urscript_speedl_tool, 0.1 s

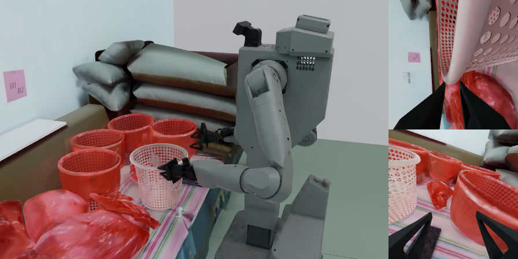R -12 782 1942, -96 23 13, 6 -27 96, 89. L -158 759 1517, -78 27 56, 27 96 -8, 29. Camera 1016, 0 34 94, 100 0 0

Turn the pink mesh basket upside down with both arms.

speedl(in_tool([-0.007, -0.089, 0.066, 0.29, 0.27, -0.57]), a=5) # right
rq_move(2) # right
speedl(in_tool([-0.020, -0.031, 0.011, 0.26, 0.36, -0.01]), a=5) # left
rq_move(244) # left
